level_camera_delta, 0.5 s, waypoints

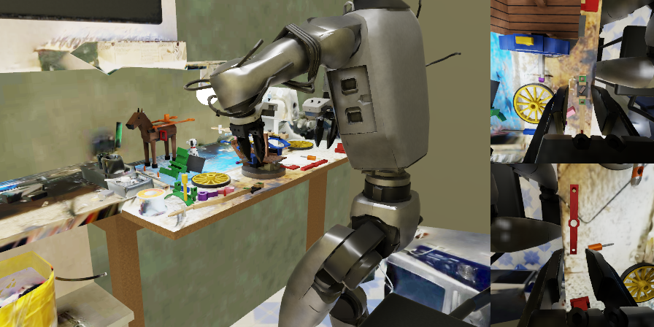R 201 249 1002, -17 97 -19, -72 0 69, 27. L 19 231 818, 21 95 23, 77 -2 -64, 28. Camera 302, 0 29 96, 100 0 0

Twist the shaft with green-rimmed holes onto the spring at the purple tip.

R500500500500500500501 L507518492493499508501
